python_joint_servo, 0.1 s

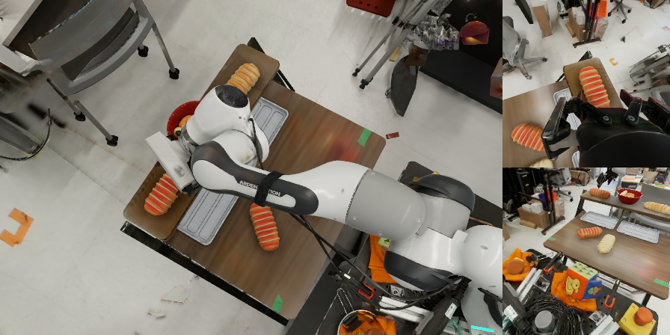R joints 13 68 -13 -40 48 123 94, 864 221 205, 27 52 -81, 94 -31 12, 88. Camera 524 336 1204, 17 -25 -95, -82 -57 0
arm.servo_j([0.230, 1.195, -0.224, -0.706, 0.831, 2.150, 1.642])
arm.gripper.move(0.088)

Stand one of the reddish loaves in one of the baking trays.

arm.servo_j([0.240, 1.198, -0.237, -0.712, 0.847, 2.157, 1.646])
